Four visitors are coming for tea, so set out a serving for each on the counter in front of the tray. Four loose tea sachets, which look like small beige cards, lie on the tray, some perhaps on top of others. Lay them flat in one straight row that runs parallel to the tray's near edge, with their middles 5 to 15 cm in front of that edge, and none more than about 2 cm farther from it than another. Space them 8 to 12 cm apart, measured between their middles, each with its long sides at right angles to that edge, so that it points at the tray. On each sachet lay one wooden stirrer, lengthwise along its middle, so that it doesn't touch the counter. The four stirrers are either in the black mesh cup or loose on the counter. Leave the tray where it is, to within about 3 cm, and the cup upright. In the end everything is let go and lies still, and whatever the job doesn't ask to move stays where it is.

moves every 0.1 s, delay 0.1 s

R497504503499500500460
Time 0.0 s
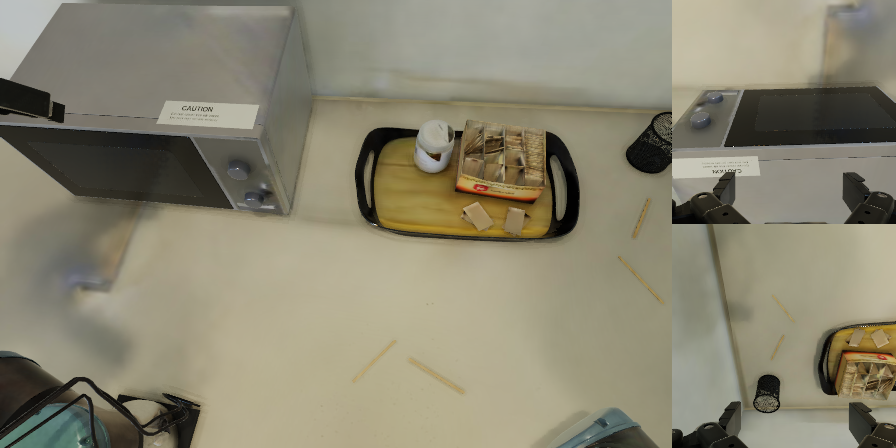C563 R625589301509588546401501517087 L398588341507587548401499517088

R494508506498501501460
R481529521494502502460
R469548534491503503490
R453572552486505505470
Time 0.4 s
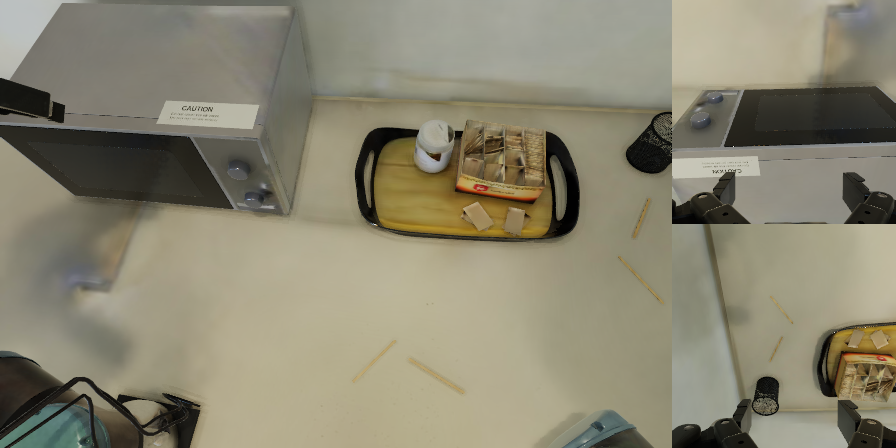C563 R623592303508589545402501517066 L398588341507587548401499517088

R440590564483506506484
R431602573480507506500
R425609578479507506500
R422613580478507506500
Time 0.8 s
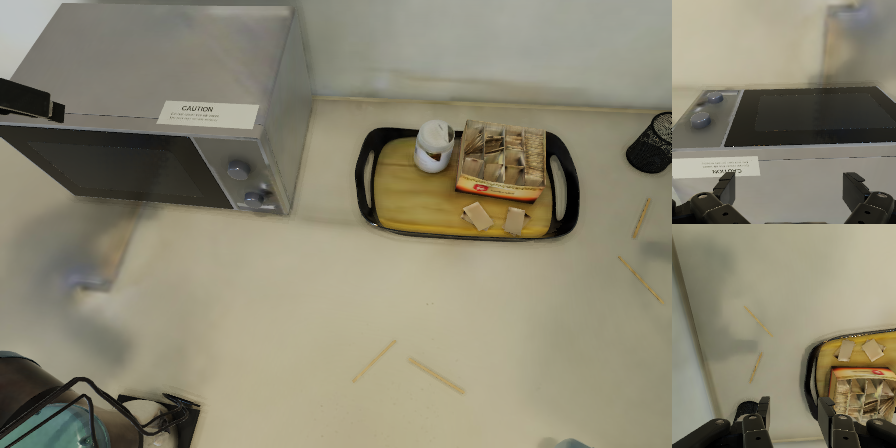C563 R609614319505595530403498523042 L398588341507587548401499517088

R421615581477508505500
R424614578478508505500
R427615574479507504500
R441616559483506503500
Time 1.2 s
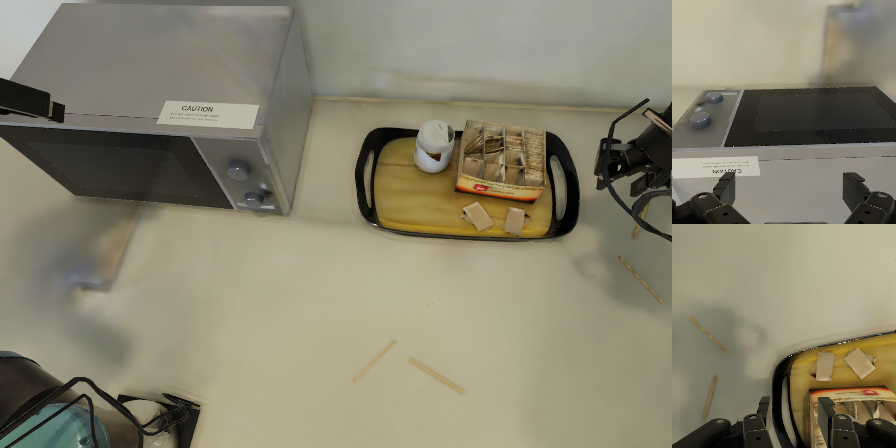C563 R593638336502599513404498528042 L398588341507587548401499517088

R454616545487504502500
R470609529492503501500
R482601516495502500500
R491578508
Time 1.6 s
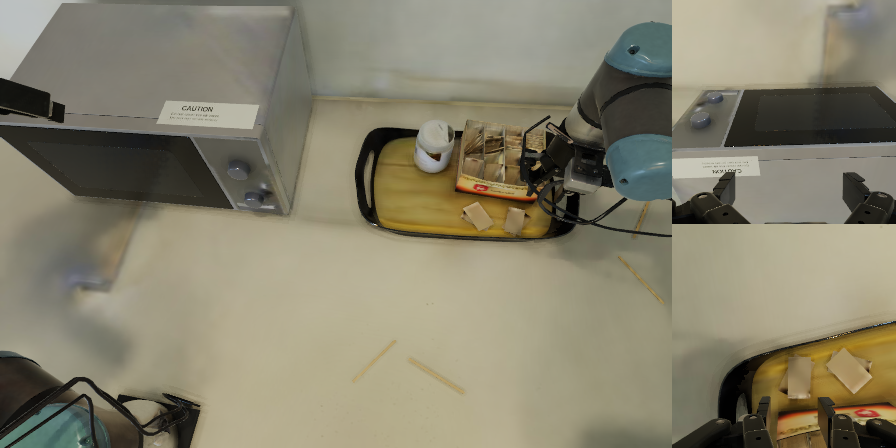C563 R581665349500600501405499532042 L398588341507587548401499517088

R495557502
R498535500
R499520500
R499511500
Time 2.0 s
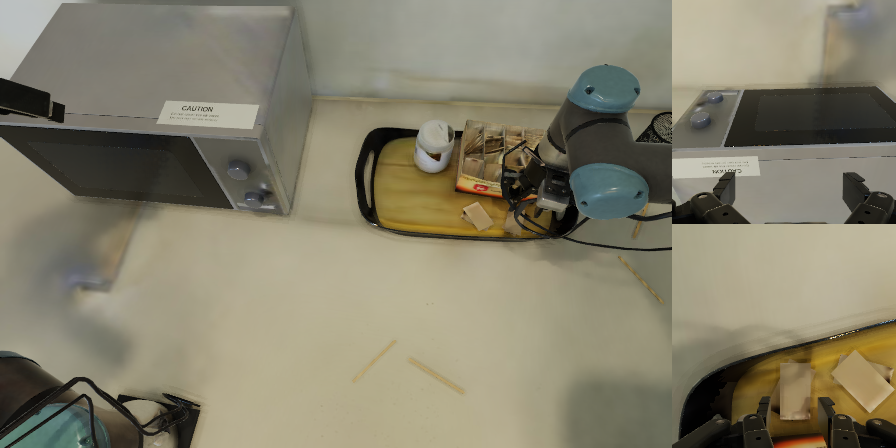C563 R579681350500600500406500533042 L398588341507587548401499517088

R500505500
R500503500
hold
hold
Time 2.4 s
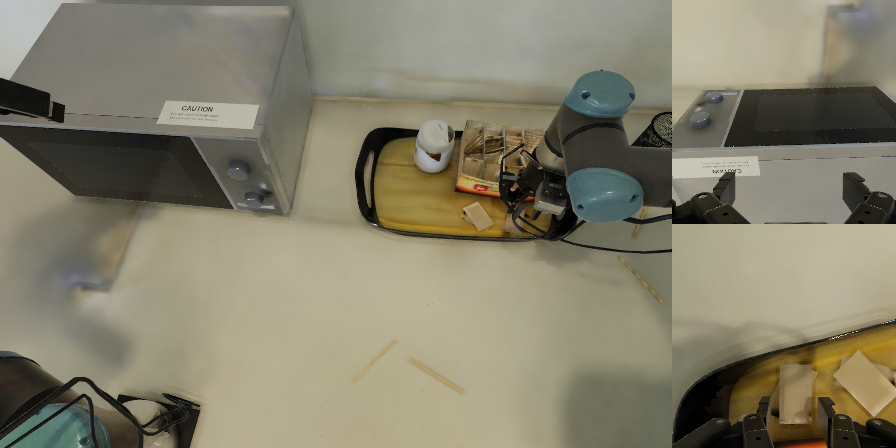C563 R579683350500600500406500533042 L398588341507587548401499517088

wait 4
R499505503
R499510506
R499516506
R499520506
R500517504
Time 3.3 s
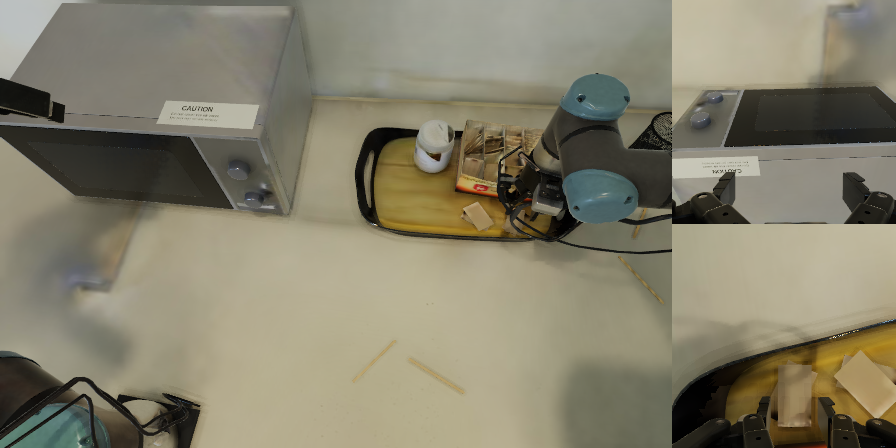C563 R579685351500600499406501533042 L398588341507587548401499517088

R500513503
R500510501
R500507500
R500506500
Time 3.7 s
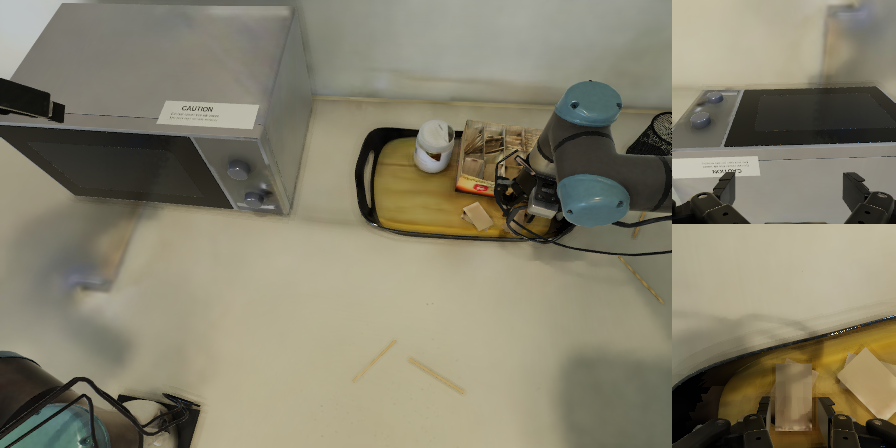C563 R579689352500600499406500533042 L398588341507587548401499517088

R500505500
R500504500
R500503500
hold
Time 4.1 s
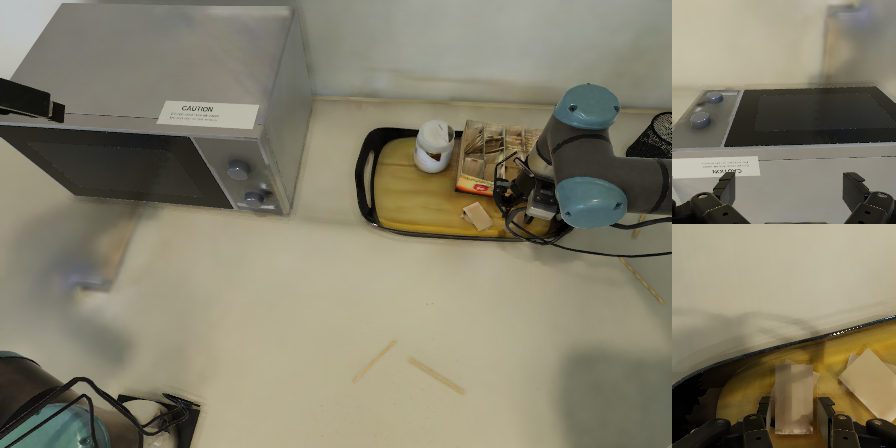C563 R579690351500600499406500533042 L398588341507587548401499517088

hold
hold
hold
hold
hold
R500501500
hold
hold
hold
hold
hold
hold
R500501500
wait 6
R500501500
hold
hold
hold
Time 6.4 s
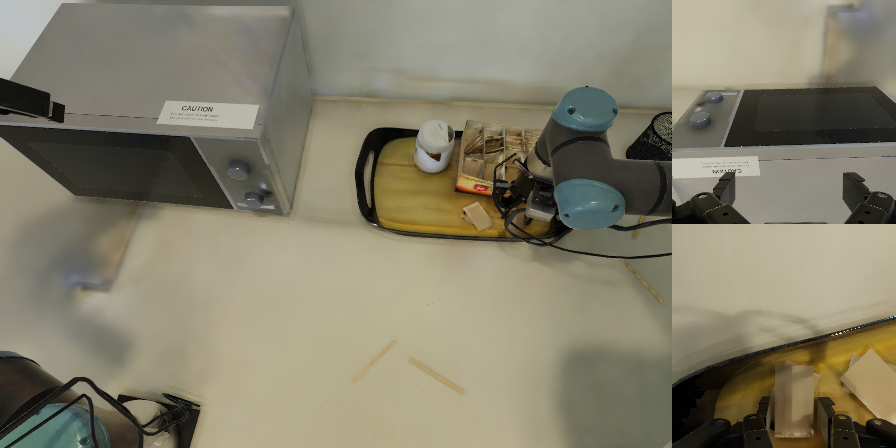C563 R579691351500600499406500533042 L398588341507587548401499517088

hold
hold
hold
R500501500
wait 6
R500501500
hold
hold
hold
hold
R500495500
R500490500
R500493500
R500496501
R500499502
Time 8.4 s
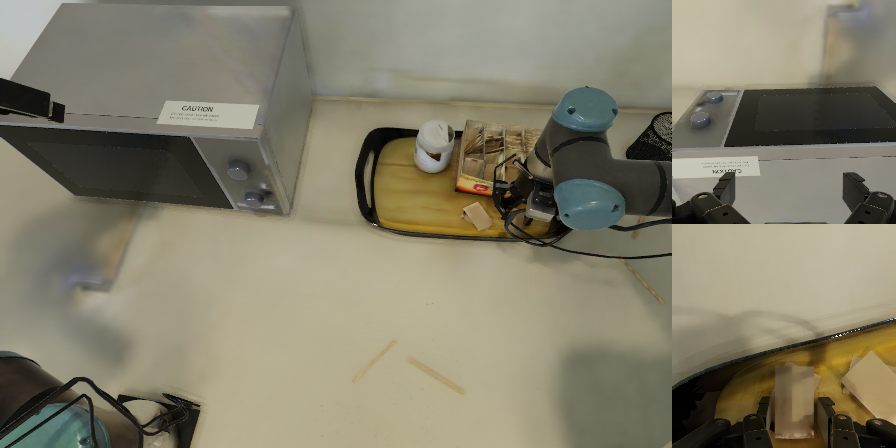C563 R579691351500600499406501533042 L398588341507587548401499517088

R500501502
R500502502
R500502501
hold
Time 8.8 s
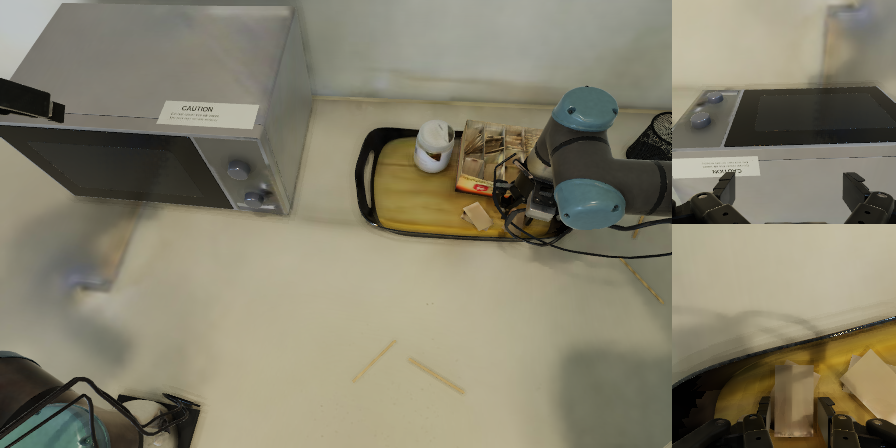C563 R579691351500600499406500533042 L398588341507587548401499517088

hold
hold
hold
R500500500501500501476
R500500500501500501476
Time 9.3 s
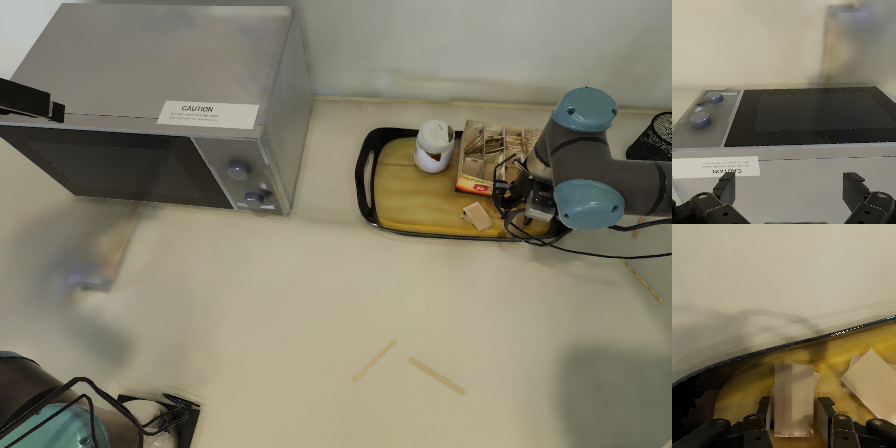C563 R579691351500600499406500533042 L398588341507587548401499517088

R500500500501500501476
hold
R500496500500500500487
R500491500500500500487
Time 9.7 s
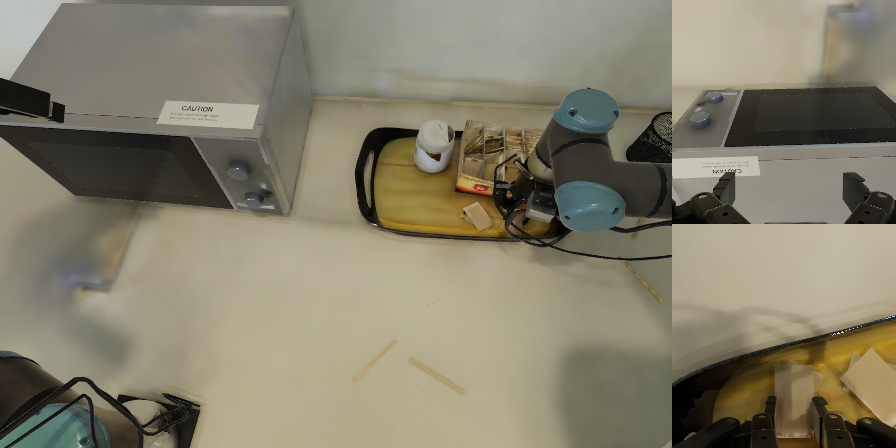C563 R579691352500600500406499533032 L398588341507587548401499517088

R500476496499499500487
R501460492
R504456473500495500490
R507457454500491500490
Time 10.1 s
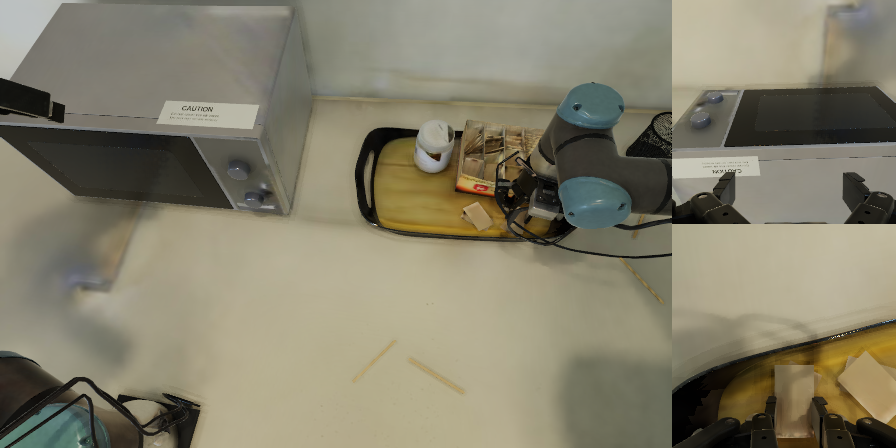C563 R579686350499600500405500532032 L398588341507587548401499517088

R510477431500487500490
R512496413500483500490
R512521410500483500490
R511539413500483500490
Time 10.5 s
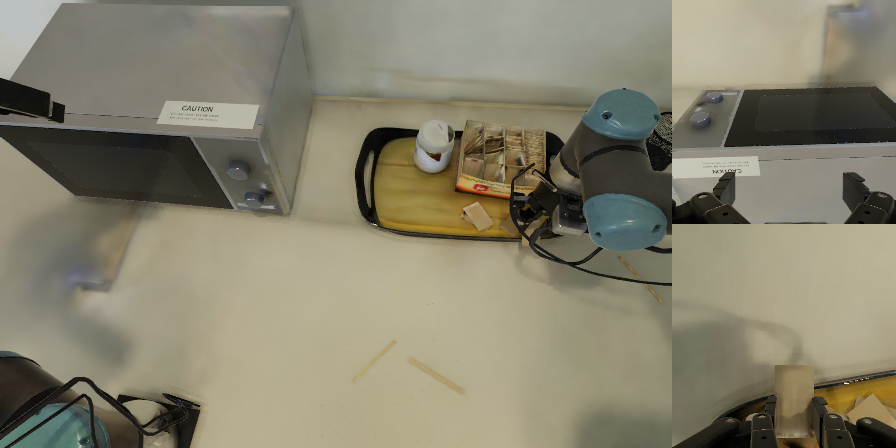C563 R581680336499600500403499523032 L398588341507587548401499517088

R508540433500487499490
R506535452500491499490
R504523471500494499490
R503513484500497500490
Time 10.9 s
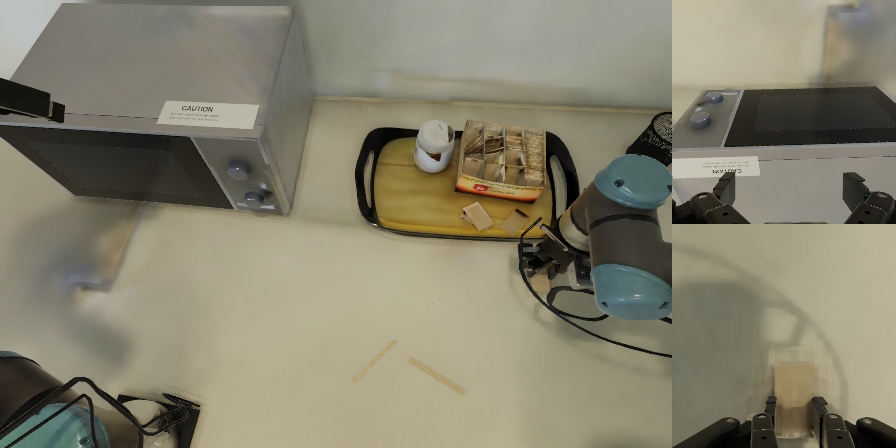C563 R583689319499600499401500512032 L398588341507587548401499517088

R502507492
R501503496
hold
hold
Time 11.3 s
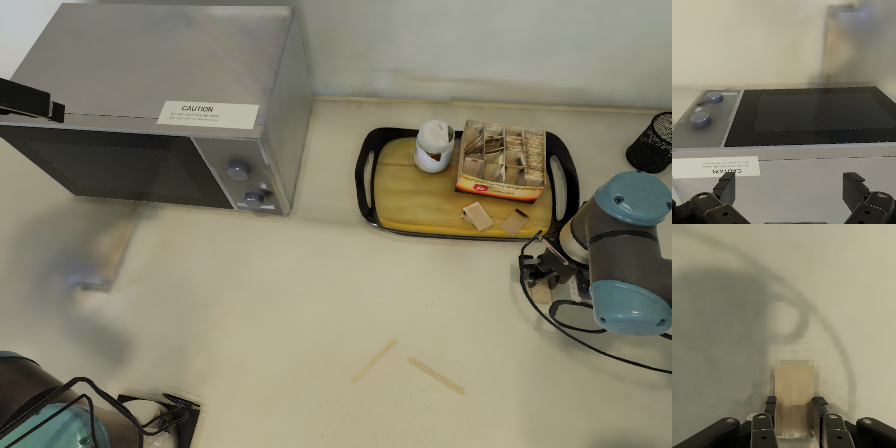C563 R584692316499600499400499510032 L398588341507587548401499517088

hold
hold
hold
R500499501501500500514
R500499501500500500511
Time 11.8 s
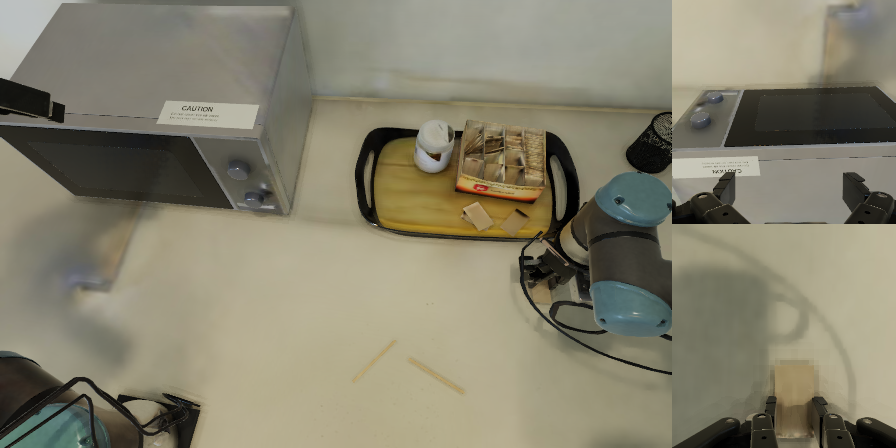C563 R584692316499600499400499510032 L398588341507587548401499517088

R500499501500500500511
R500500500500500500511
R500494501
R500489502
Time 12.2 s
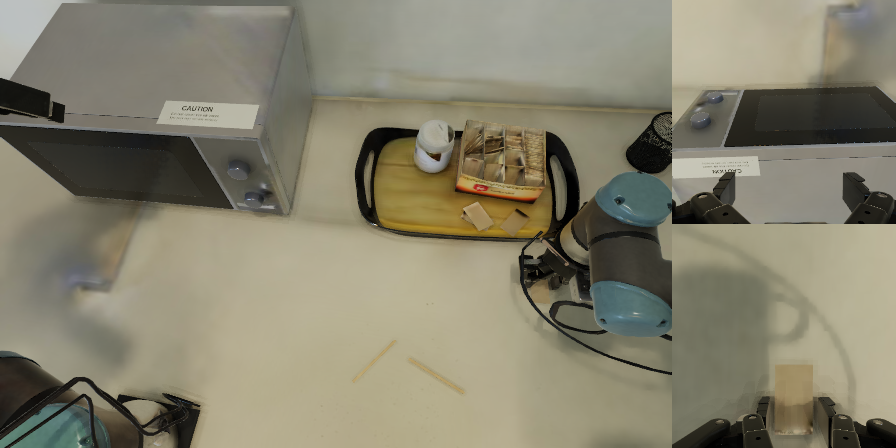C563 R584692316499600500400499510043 L398588341507587548401499517088

R498469514501508499500
R496451527502516498500
R493449552505531496500
R490452574507544495500
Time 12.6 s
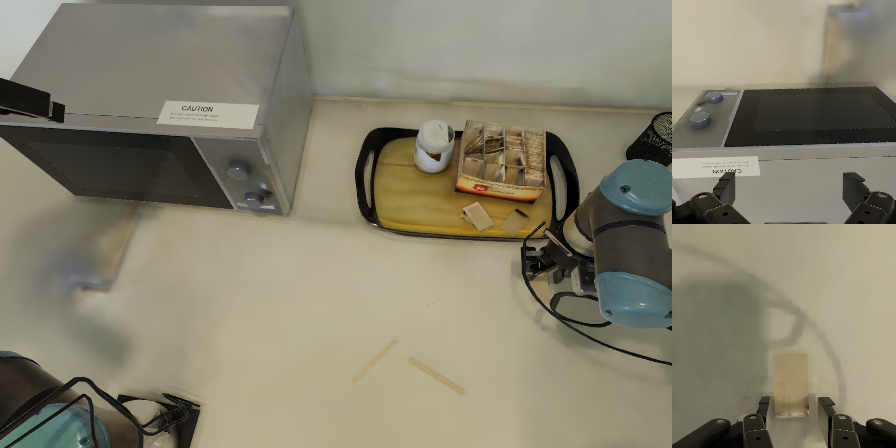C563 R583686319500600500401500516043 L398588341507587548401499517088

R488482585508551495500
R487512590509554496500
R488526574508544497500
R491531557506533498500
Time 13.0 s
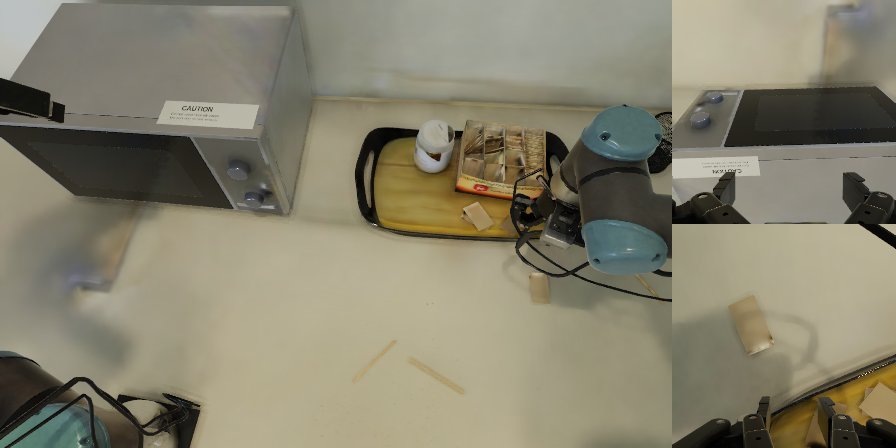C563 R581679337505600506415502552043 L398588341507587548401499517088

R494524535504521499500
R496516520502512499500
R498510510501506499500
R499505505
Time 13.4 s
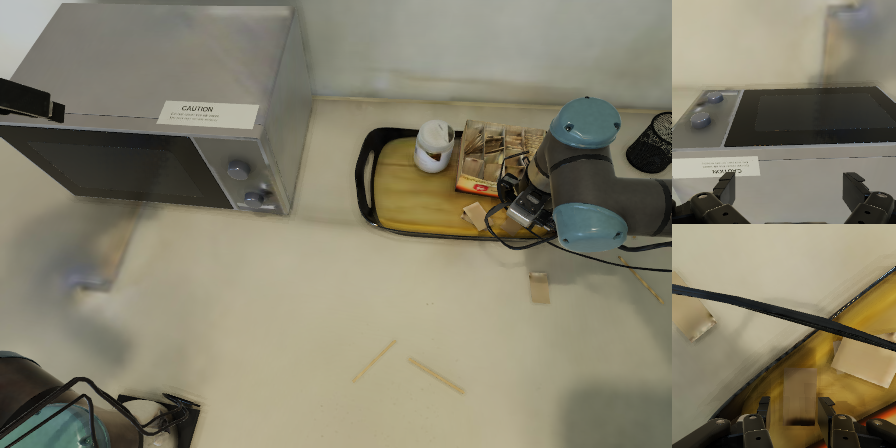C563 R579685348508599508428500570043 L398588341507587548401499517088

R499503502
R499502501
hold
hold
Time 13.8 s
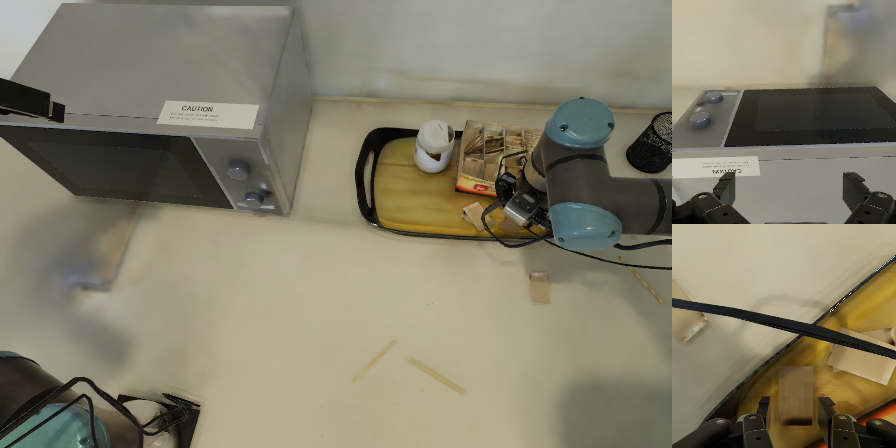C563 R579686349509599508429500571043 L398588341507587548401499517088

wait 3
R499505500500498501500
R497510501500497501500
R497515501500497501500
R498519500
R499516499
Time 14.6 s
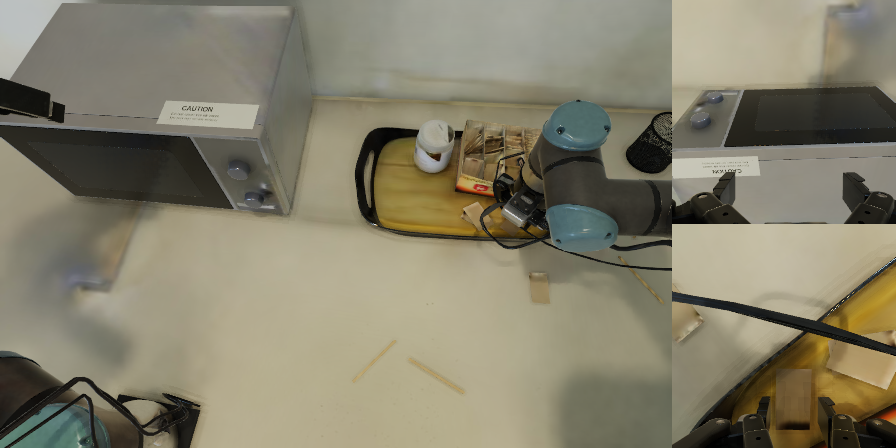C563 R578688349508599509428500569043 L398588341507587548401499517088

R499513499
R499508499
R500505499
R500503499
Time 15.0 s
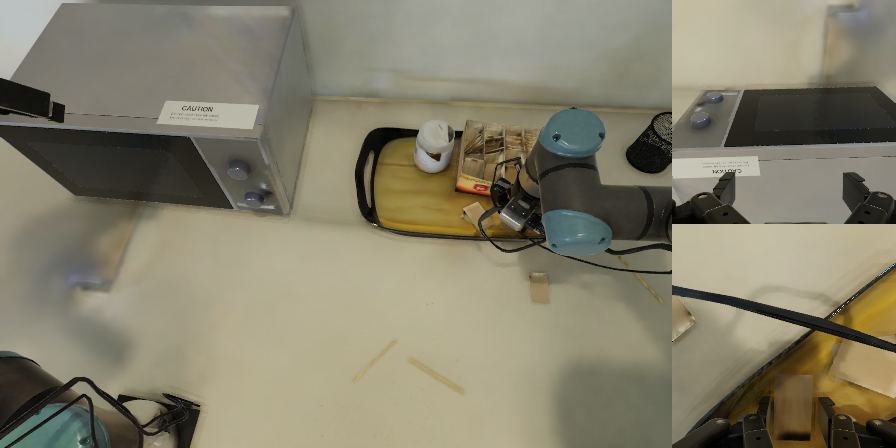C563 R578691349508599509428500569043 L398588341507587548401499517088

R500502499
hold
hold
hold
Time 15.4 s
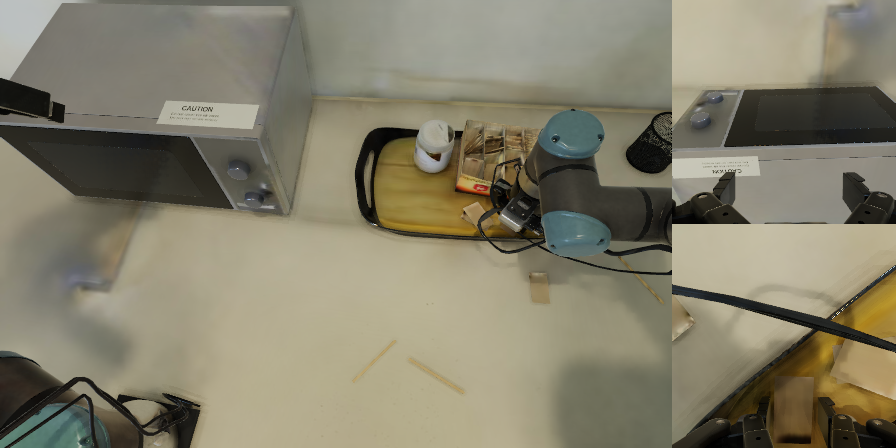C563 R578692349508599509427500569043 L398588341507587548401499517088

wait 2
R500499500500500500476
R500499500500500499476
R500499500500500500476
hold
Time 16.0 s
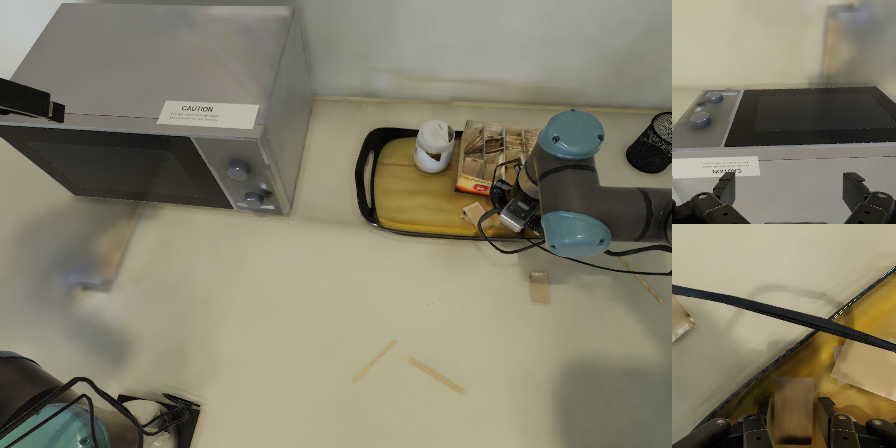C563 R578692349508599509427500569037 L398588341507587548401499517088

R500493499500500500487
R500485500500500500487
R499474498500499500487
R498464498500498500490
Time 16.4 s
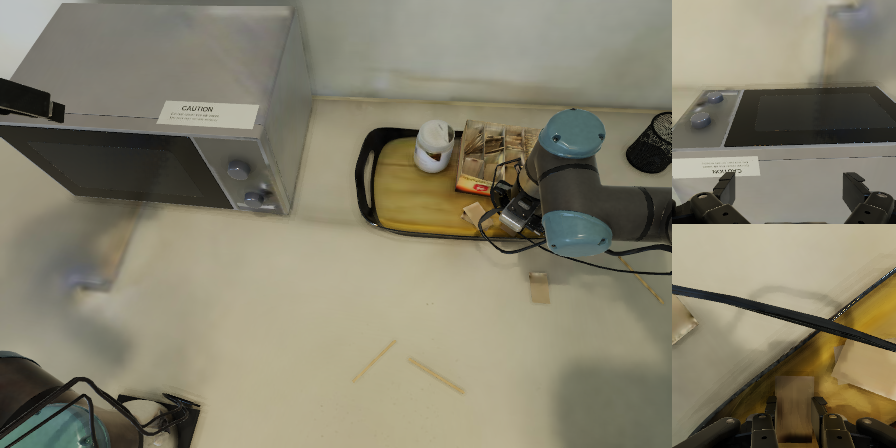C563 R578690349508599508427500569032 L398588341507587548401499517088

R488468481500488500490
R478476464500478500490
R464485440500464500490
R453493420500454500490
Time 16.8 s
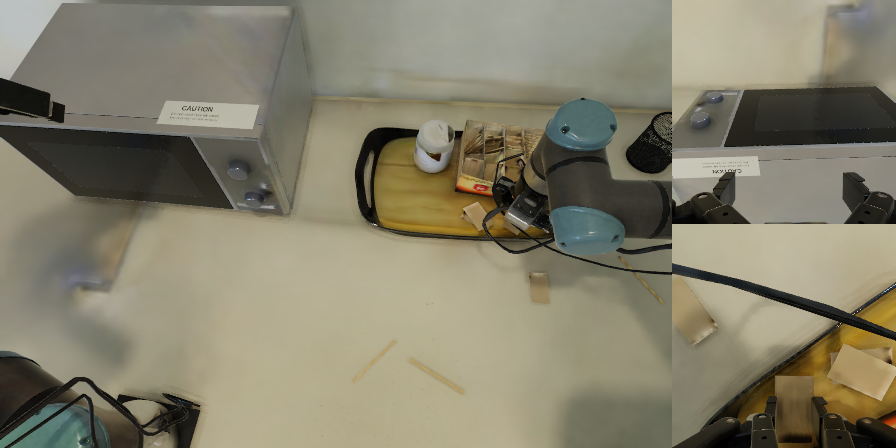C563 R576683345507599509422500562032 L398588341507587548401499517088

R450508415501451500490
R451521415501451500490
R462528434501462500490
R473531453501473500490
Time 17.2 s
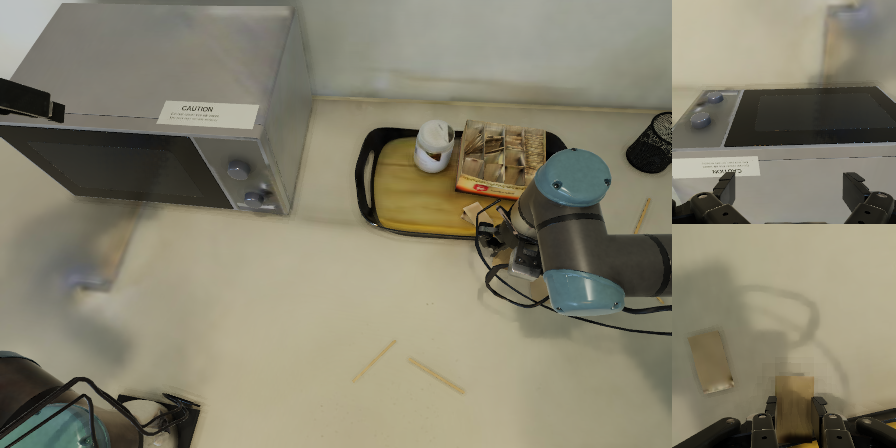C563 R565685326503599511404500529031 L398588341507587548401499517088

R484524472501484500490
R491516485501491500490
R495509492500495500490
R497504496
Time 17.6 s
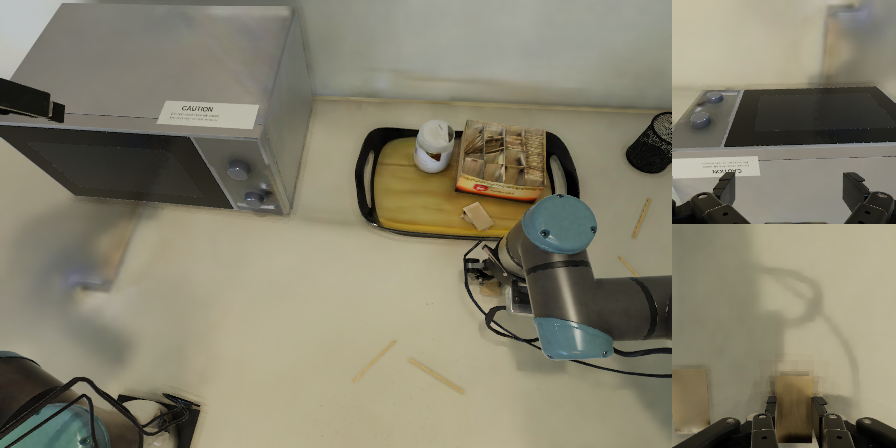C563 R560691317501599512401500511031 L398588341507587548401499517088

R499502498
hold
hold
hold
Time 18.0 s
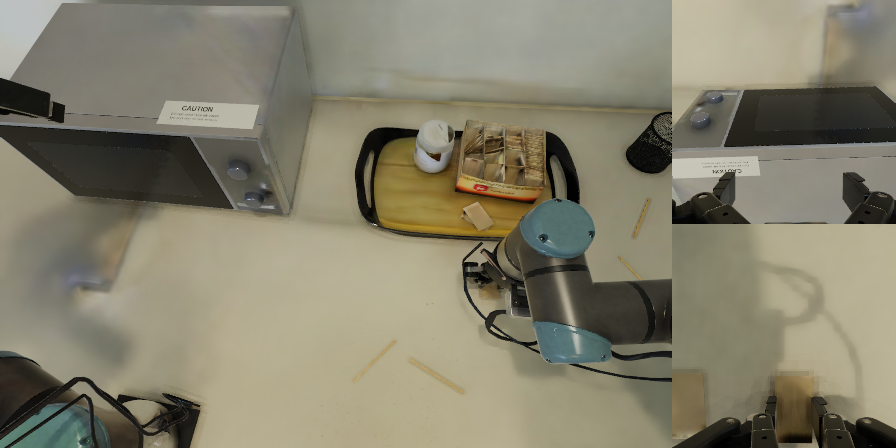C563 R560692316501599512400500510031 L398588341507587548401499517087

hold
hold
R500499500500500500515
R500499500500500500515
R500499500500500500515
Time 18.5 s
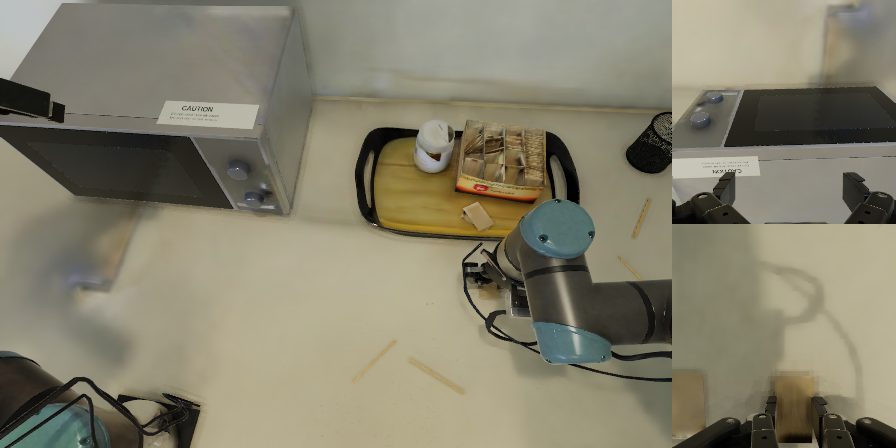C563 R560692316501599512400500509031 L398588341507587548401499517087

R500499501500501500515
R500492502501500500507
R500486504
R500474522503492501500
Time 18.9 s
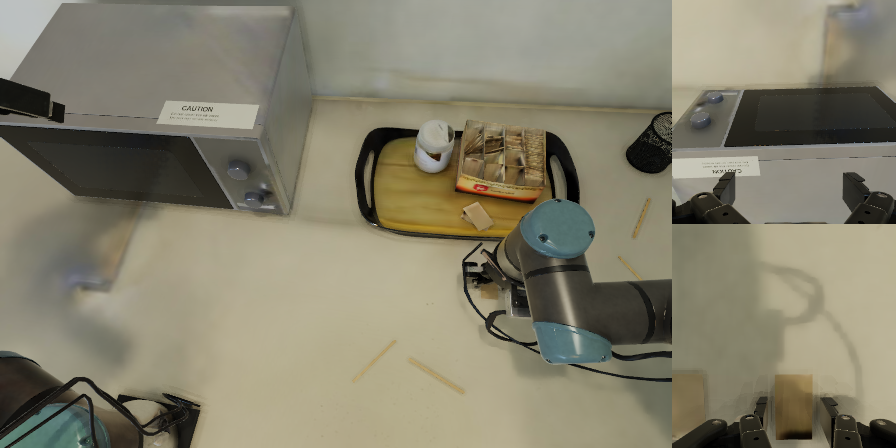C563 R560691316501599512400500510046 L398588341507587548401499517087

R500464538504485502500
R501468564507474502500
R502475586510466502500
R502486595512462502500
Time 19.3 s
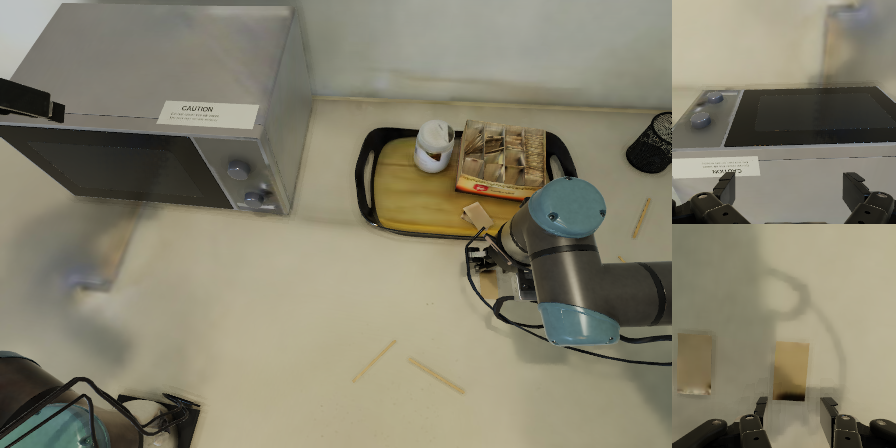C563 R559684324498599515400498498046 L398588341507587548401499517087

R503496598513461501500
R502506579511469501500
R502514560508476500500
R502514537505485500500
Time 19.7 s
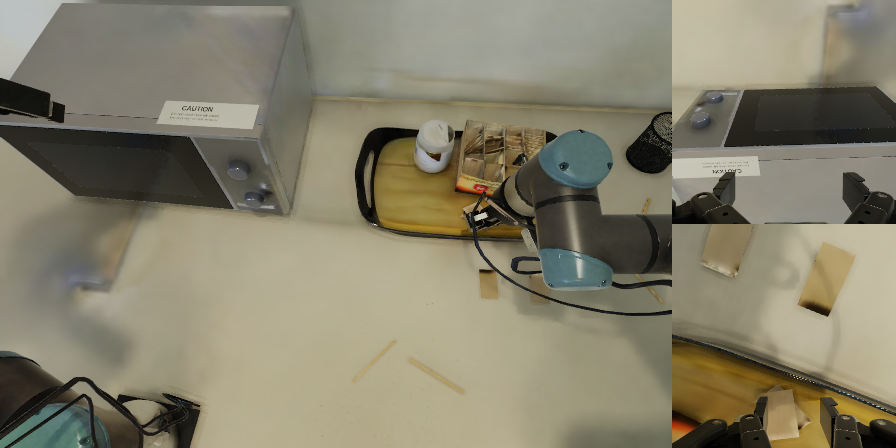C563 R559683348490597523406499466046 L398588341507587548401499517087

R502511521503492500500
R502507511501496500500
R501504506
R501503503
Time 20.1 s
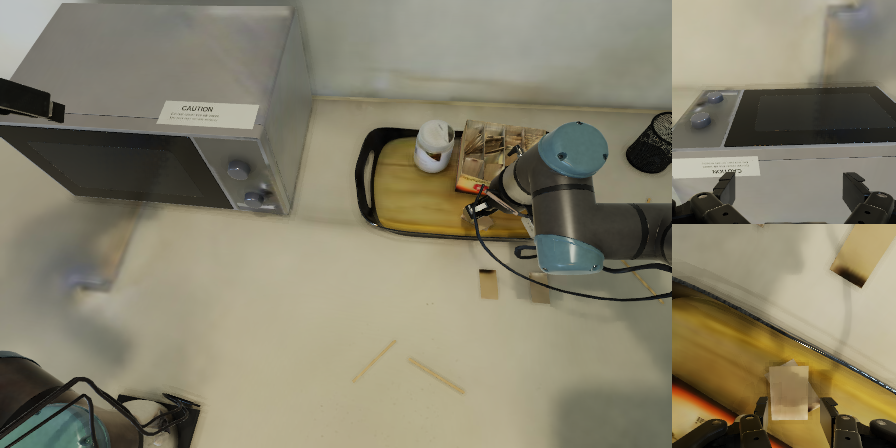C563 R560685353489596525409500459046 L398588341507587548401499517087

R501502502
hold
hold
hold
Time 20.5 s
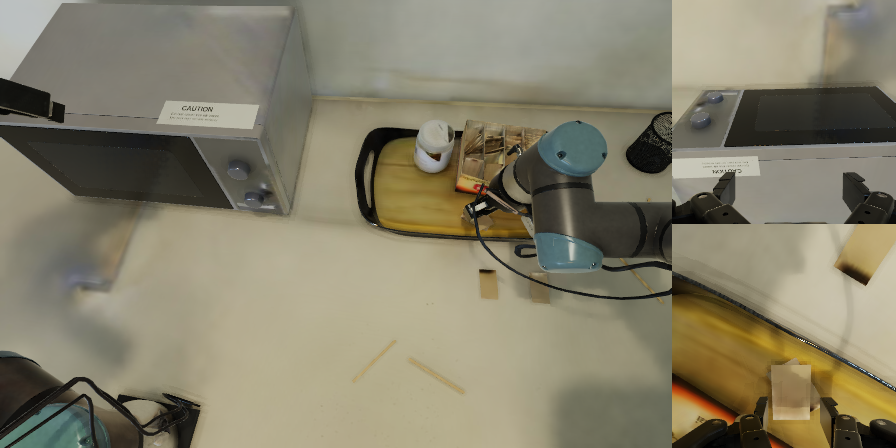C563 R560685353489596525409500459046 L398588341507587548401499517087

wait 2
R500504499500499500500
R501510499500497500500
R501515499500497500500
R500519499
R500516499
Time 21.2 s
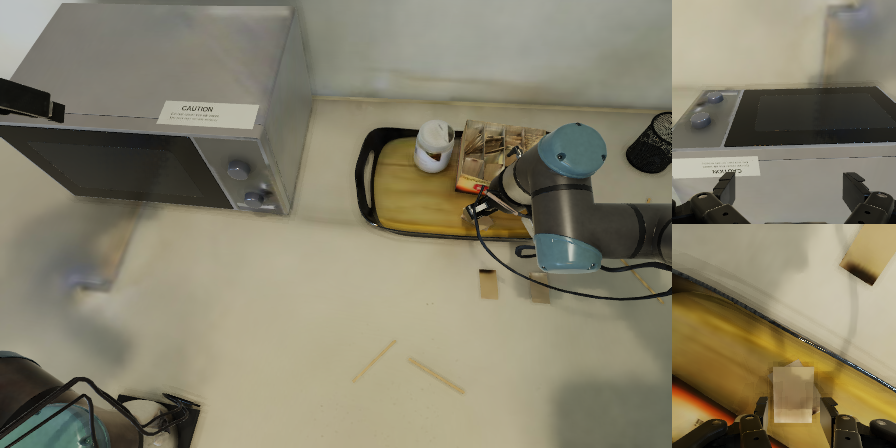C563 R560687354488596525410500457046 L398588341507587548401499517087

R500512499
R500508499
R500505499
R500503499
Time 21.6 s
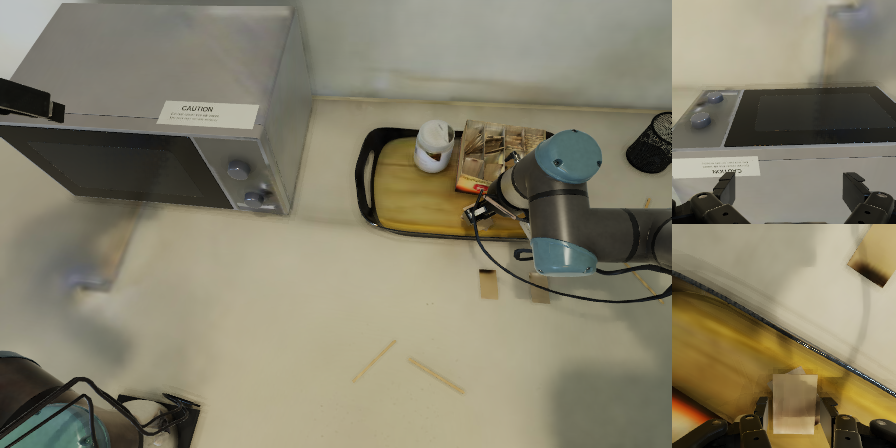C563 R560690354488596525410500457046 L398588341507587548401499517087

R500502499
hold
hold
hold
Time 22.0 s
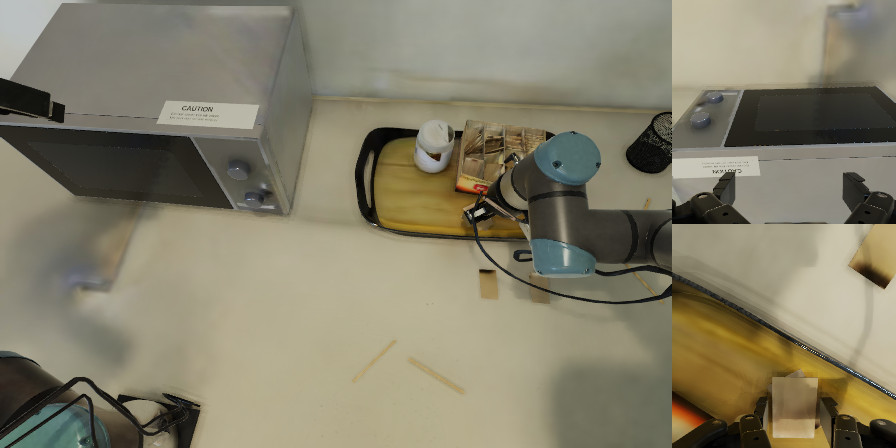C563 R560691353488596524410500456046 L398588341507587548401499517087

hold
R500499500500500500476
R500499500500500500476
R500499500500500500476
hold
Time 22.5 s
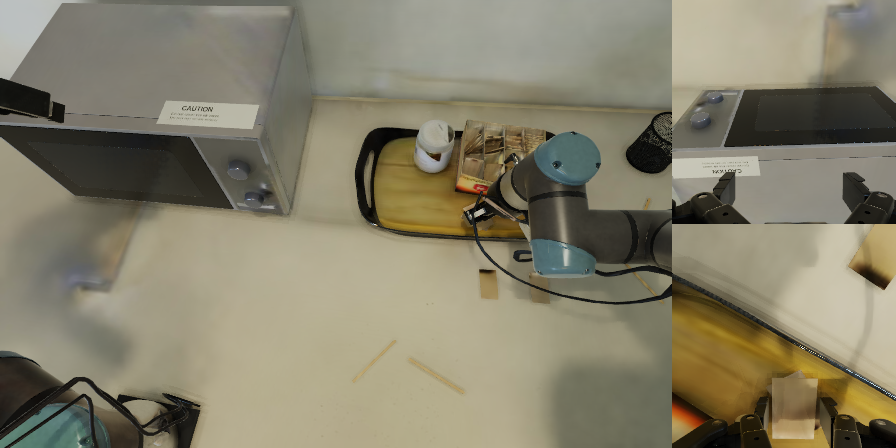C563 R560691353488596524410500456041 L398588341507587548401499517087

R500492500500500500487
R500485500500500500487
R495474494500503500487
R491464488500506500490
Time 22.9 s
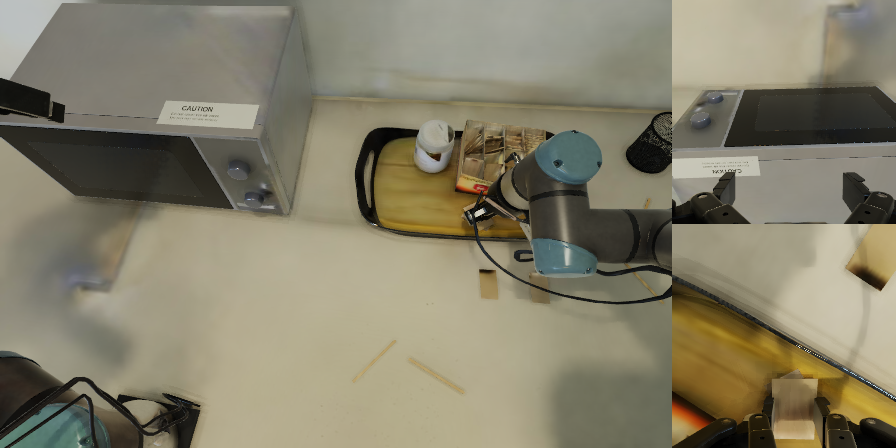C563 R560690353488596524410499456036 L398588341507587548401499517087

R475469467500516500490
R461477447500524499490
R448487427500533499490
R440494415500538499490
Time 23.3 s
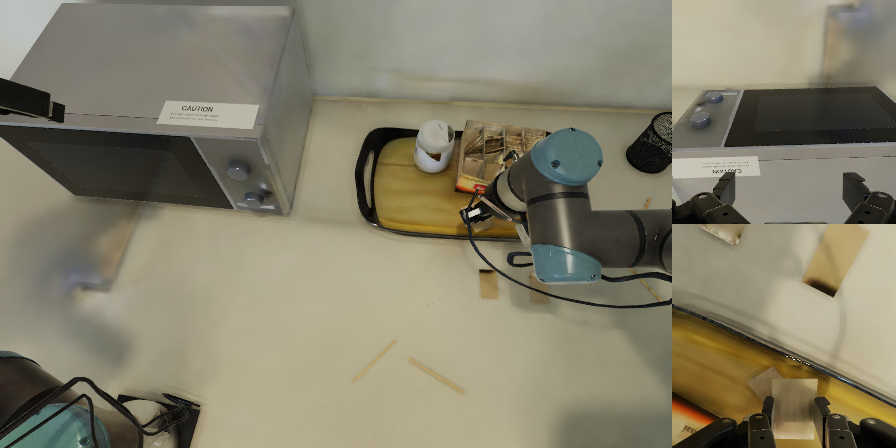C563 R555683346491596525406499467036 L398588341507587548401499517087

R441510416501538500490
R445524421502536500490
R459530441502527500490
R472532459502519500490
